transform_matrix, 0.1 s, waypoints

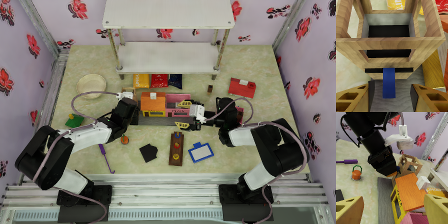R 268 -54 163, 21 97 -9, 92 -16 36, 60. L 334 155 79, 74 -3 -67, -5 -100 0, 39. Camera -166 -4 952, 49 -1 -87, -1 -100 0
right matrix: -0.334 0.919 0.211 0.268 0.161 -0.165 0.973 -0.054 0.929 0.359 -0.093 0.163; gripper: 0.060
left matrix: 0.670 -0.047 0.740 0.334 -0.032 -0.999 -0.035 0.155 0.741 0.000 -0.671 0.079; gripper: 0.039

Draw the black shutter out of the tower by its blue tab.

right matrix: -0.335 0.918 0.211 0.268 0.160 -0.165 0.973 -0.054 0.928 0.360 -0.092 0.164
left matrix: 0.647 -0.020 0.762 0.342 -0.016 -1.000 -0.013 0.157 0.762 -0.003 -0.647 0.087; gripper: 0.038
